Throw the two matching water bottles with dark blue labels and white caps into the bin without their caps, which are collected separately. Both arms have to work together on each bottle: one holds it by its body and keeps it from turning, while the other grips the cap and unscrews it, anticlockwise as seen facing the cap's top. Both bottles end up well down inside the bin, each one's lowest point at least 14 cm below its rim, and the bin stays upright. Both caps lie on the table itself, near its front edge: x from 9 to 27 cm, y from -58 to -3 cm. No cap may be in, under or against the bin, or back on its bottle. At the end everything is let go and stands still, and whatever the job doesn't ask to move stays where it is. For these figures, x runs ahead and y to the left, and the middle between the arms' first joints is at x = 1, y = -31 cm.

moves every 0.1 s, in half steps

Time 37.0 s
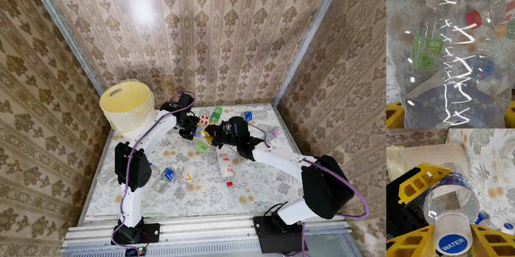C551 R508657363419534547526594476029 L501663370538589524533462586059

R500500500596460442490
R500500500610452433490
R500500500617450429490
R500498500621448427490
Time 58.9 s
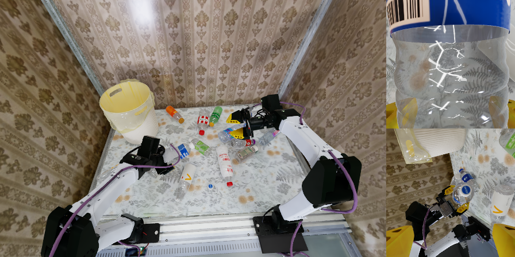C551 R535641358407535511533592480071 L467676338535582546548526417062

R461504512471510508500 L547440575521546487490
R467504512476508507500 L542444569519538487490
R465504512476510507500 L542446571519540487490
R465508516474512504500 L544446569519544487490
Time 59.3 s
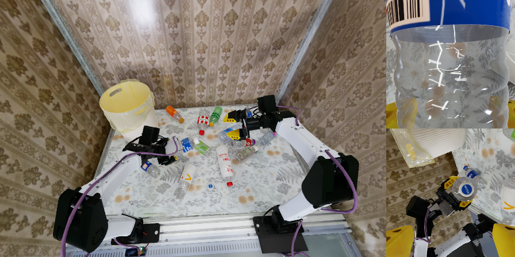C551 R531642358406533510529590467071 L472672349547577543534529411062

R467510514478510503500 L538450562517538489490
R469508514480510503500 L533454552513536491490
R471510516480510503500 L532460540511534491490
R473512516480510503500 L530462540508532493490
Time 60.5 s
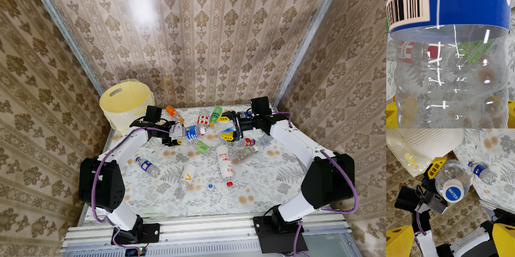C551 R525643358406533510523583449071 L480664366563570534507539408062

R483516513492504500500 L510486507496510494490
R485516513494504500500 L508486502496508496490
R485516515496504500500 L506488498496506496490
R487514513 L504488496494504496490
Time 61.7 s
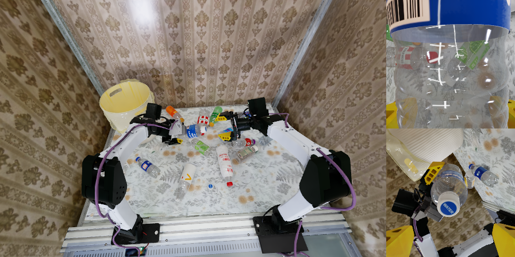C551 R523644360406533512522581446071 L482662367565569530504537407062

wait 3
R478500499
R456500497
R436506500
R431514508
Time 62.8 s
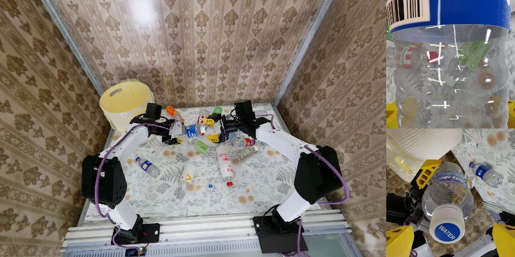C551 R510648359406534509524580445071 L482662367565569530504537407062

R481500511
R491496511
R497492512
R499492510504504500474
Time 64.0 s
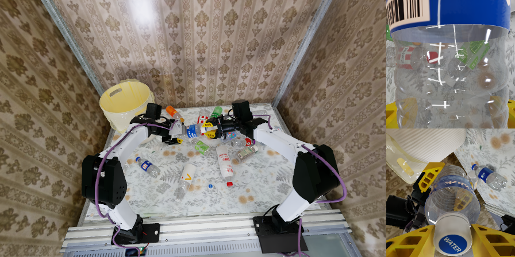C551 R508648361406533511522581446031 L482662367565569530504537407062

R500498500500500500470
R500498500500500500470
R500498500538486494490
R500498500575472491490
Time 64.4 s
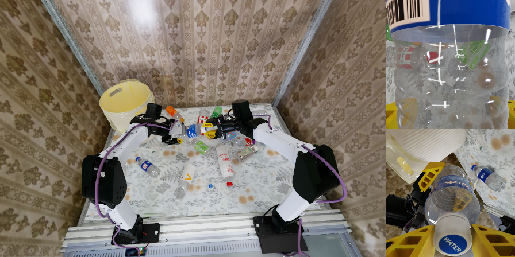C551 R508648361406533511524584451031 L482662367565569530504537407062

R500498500609460487490
R500498500627454484490
R500498500637450482490
R500498500641448483490
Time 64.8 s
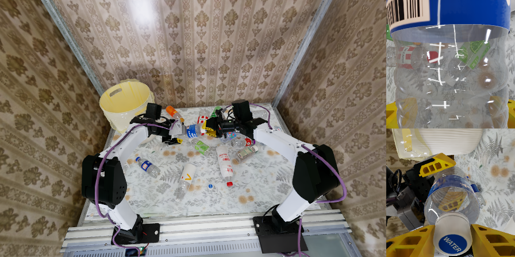C551 R508648362406534510535593508031 L481662367565569531504537407062

R502498500641448481490
R502498498643448481490
R502498498643448481490
R502498498643448481490
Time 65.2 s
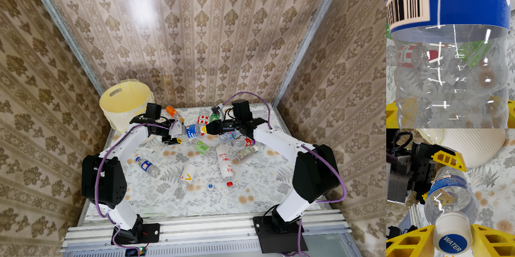C551 R508647364407535510531563571031 L481662367564570531504537407062

R502500496641446481490
R502500496641446481490 L504496498
R500500494641446481490 L506496496
R500500492641446481490 L508496497
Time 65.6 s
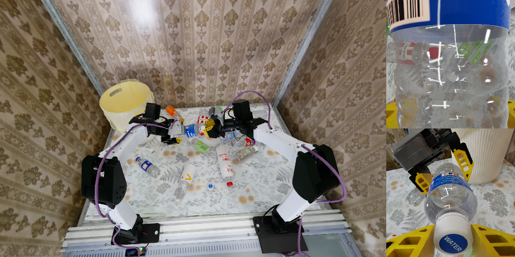C551 R508646364407536511513502599030 L480663368564570532505537407062

R511496491603460484490 L508496497
R521492489565474490490 L508496497
R521492489532484494490 L508496497
R525490486516490497490 L508496497
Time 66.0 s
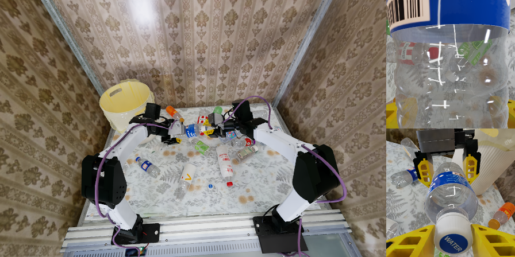C551 R508646364408537511499468595030 L480663367564570532505537407062

R529486486508494498490 L506496496
R533486486 L506496498
R537484486 L504496498
R539484488
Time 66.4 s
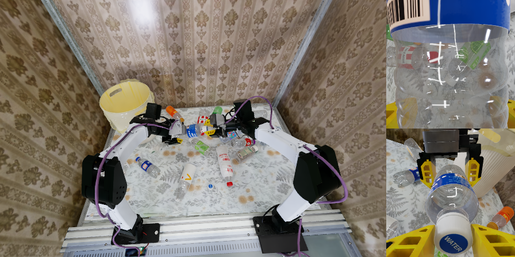C551 R509645363407536510496465594030 L482662367566569531504537407062

R541486490 L496500502
R535490492 L494500502
R531490492 L494500502
R526492494 L494502502
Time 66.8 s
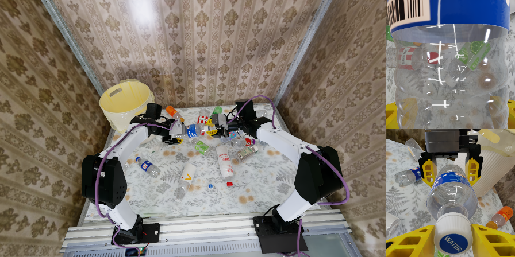C551 R511644363407536509496465594030 L482662367566569531504537407062

R526492494 L494500502
R524492493 L494500502
R524492493 L496500502
R520494493
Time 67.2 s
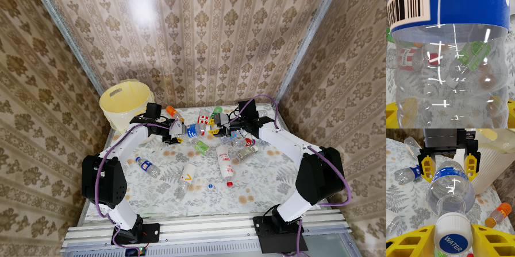C551 R513644363408537511497466594030 L482661367567568530504537407062

R509494491 L496504500
R499494490 L492510500
R497494492 L492510500
R496496496 L494510500
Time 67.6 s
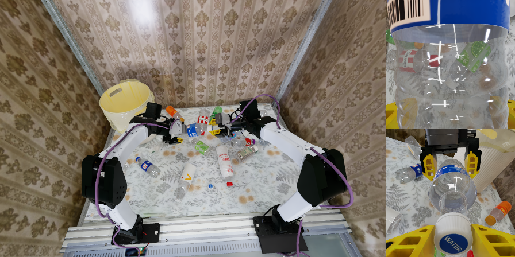C551 R514643363408537511497466594030 L482661367567568530504537407062

R496498496 L494510500
R496500498 L494510500
L494510500
L496508498
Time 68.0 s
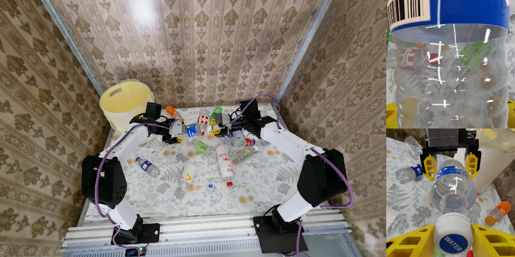C551 R514643363408537511497466594030 L482661367566568531504538407062

L496508498
L498506498
L498506496
L500506496
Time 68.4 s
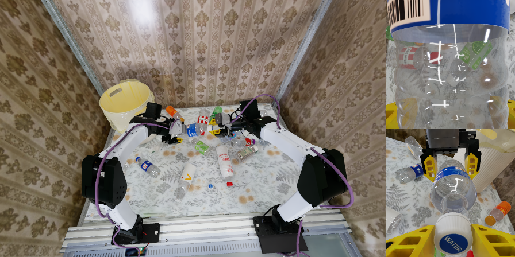C551 R514643363408537511497466594030 L482661367565569531504538408062

R513504487500498494490 L482486499504496504490
R526508476501498488490 L466466502507494510490
R521524457499496476490 L448444505511490515490
R511540445500494468490 L435418508519488517490
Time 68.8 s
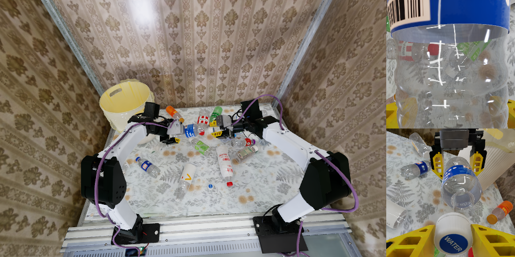C551 R516643359410541510494464593030 L477661368561572533505537407062

R503556444498494464490 L435400510523488515490
R498566438496494460490 L436392506525488516490
R496570436497492458490 L434394504525488518490
R500564440498494460490 L436404502523488517490
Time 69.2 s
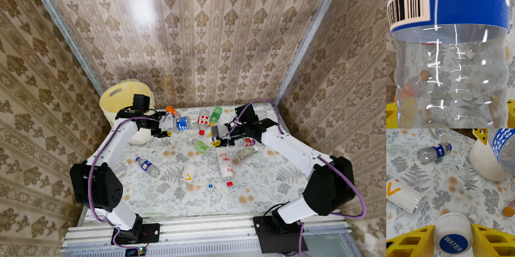C551 R515651350418556506484465592030 L467649371552573544508547412062

R501562444498494460490 L432406500523488519490
R503562444499494458490 L432406500523486519490
R503560446498494460490 L432406502523486519490
R505560446499494458490 L430404502523486519490
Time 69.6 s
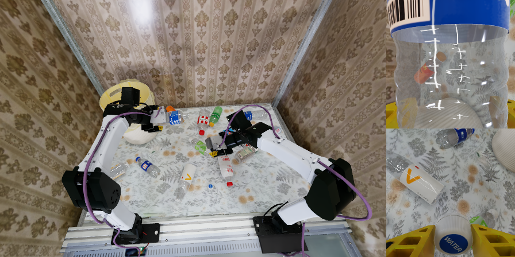C551 R513658341428570503473469591030 L457640373543574552509554416062

R505560444499494458490 L428404502525486520490
R505558446501494458490 L430408502523488519490
R507560446501496458490 L430412504523488519490
R509560446501496456490 L427412508523486521490
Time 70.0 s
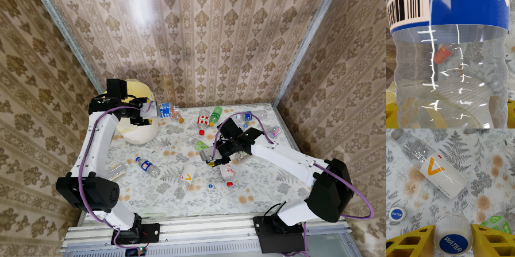C551 R511666332442581500463473589030 L446628374532571562509563423062

R509558448501498458490 L429424512521486521490
R509560448501500458490 L425436519519486521490
R511566449499502456490 L422448529517486521490
R511568451497502456490 L422458533515486521490
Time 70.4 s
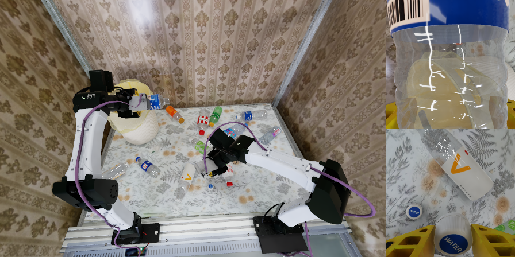C551 R510672323455589500453476585030 L435617377521567571508572431062

R509572452497504454490 L419464539515486523490
R511578455495504450490 L419464541515486523490
R511578455495504450490 L419462541515486523490
R511574457497504452490 L417470545514486525490
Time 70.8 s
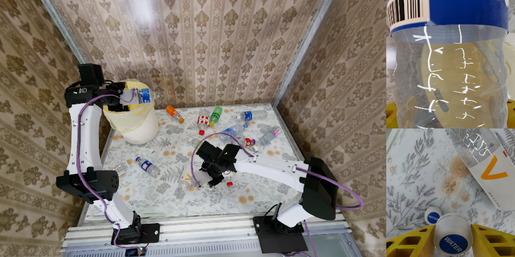C551 R508682314472596499446486583030 L423612383510564577505576436062

R507568458499502452490 L417476549514486527490
R504562464501502456490 L419482549514486527490
R502570470502502460490 L420488559514486529490
R506578474504504464490 L420490567516486531490
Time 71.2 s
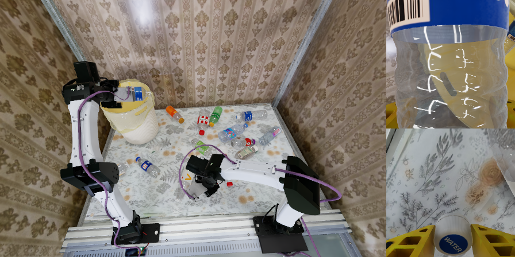C551 R508692307490599497442496581030 L413614390499563577500577437062

R505580478504504466490 L423486571518488533490
R507578488504504474490 L431498576516488537490
R506574498505506482490 L439506580516490541490
R508566504505506488490 L449506577514490539490
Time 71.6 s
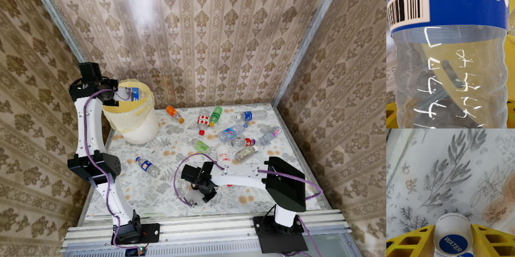C551 R508701304498600498441501581030 L404619399487562577491577436062

R510560503503506488490 L465508574514492539490
R510554501503504488490 L480510571512494537490
R510542501503504488490 L493494554512498529490
R512534499503504488490 L492490538513498519490
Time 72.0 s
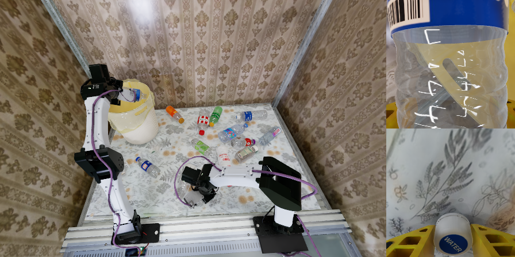C551 R507705305498600498442500581030 L402624406478560577480574436062

R512520499501504488524 L486486525511496513526
R514512497501504488524 L487482521511496509526
R516490497501504486521 L491462509512496507530
R516468497501504486500 L496446500510496507509
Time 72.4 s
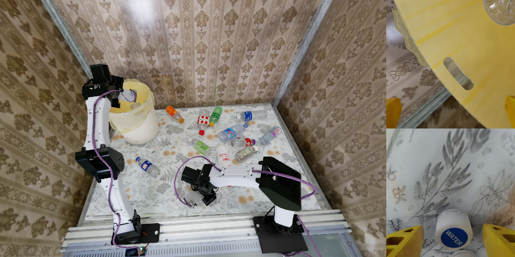C551 R507705305498600498442500581053 L401622407476558578479575437091

R514430497501502488500 L504430474510496505505
R510398499503502490500 L511430447
R510388499502502492500 L516454429496498500500
R516402495501502490500 L517448423
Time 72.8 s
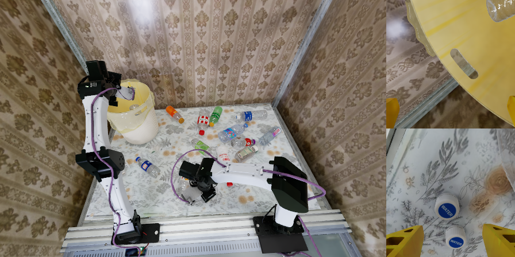C551 R505691306496600499442498581053 L402617403475558577478575437093

R527428492499502484500 L517440423502498502500
R531448490499504482500 L514440435
R529460492499504484500 L509454452
R522462493501502486500 L508470460
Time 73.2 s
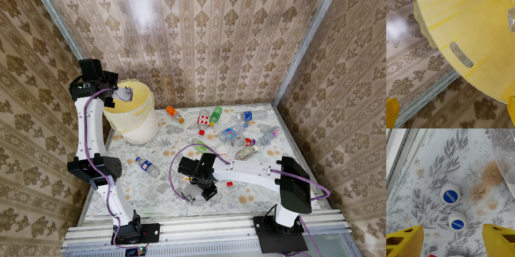C551 R507685305499600498442501581053 L403612395475558578478575437093

R518462497503502490500 L508474466500498500500
R514462499502502492500 L506472466
R514464497502502492500 L506464464
R514464497502502492500 L506456464
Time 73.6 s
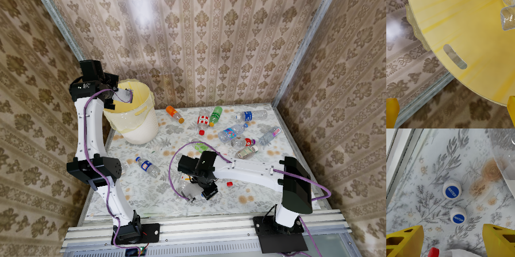C551 R507681305500600498442502581053 L403613394475560576479573435093

R514466499502502492500 L506454460506498502500
R512466499502502492500 L506458460
R512472499502502492500 L506464466
R512478499502502492500 L504468472
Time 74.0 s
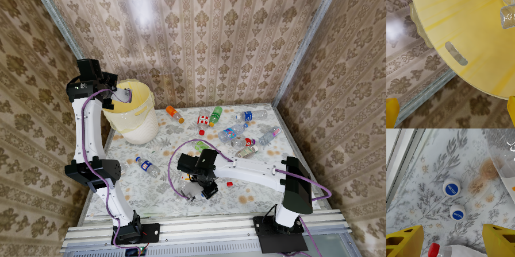C551 R507679305500600498442502581053 L404611391475559576479574436093

R514484499502502492500 L503472476
R512484499502502492500 L503472476
R510488499502502494500 L503472478
R508492498502502494500 L503472478
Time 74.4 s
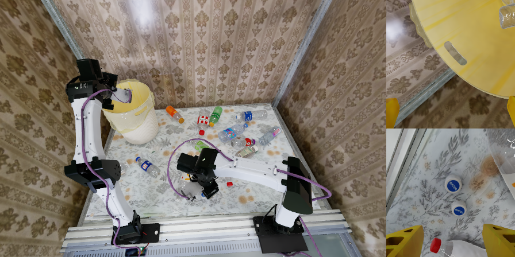C551 R508677305502600498442502581053 L404610390475559576479574436093

R508498498 L503474480
L503482486
L502494496
L502506502
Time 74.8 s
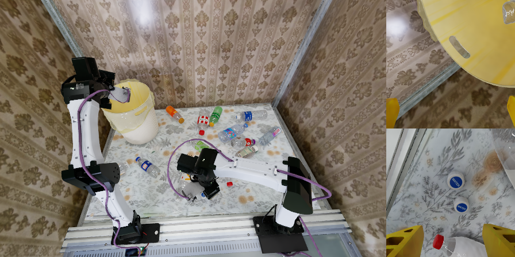C551 R509677305504600499443503582053 L404606388473557578478575438093

L500510504
L500508506
L500508506
L500506506
L500506506
L500506506
L500506506
L500506506
L500506506
L500504504
L498506504
L498504504
L498504504
L500504504
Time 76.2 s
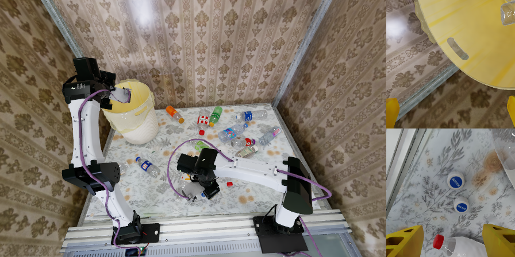C551 R509677305504600499443503582053 L404607388474558577478574437093

hold
L500496500
L500494500
L500496500
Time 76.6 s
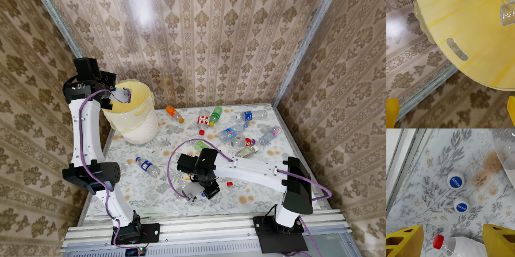C551 R509677305504600499443503582053 L404608388474558577478574436093

done
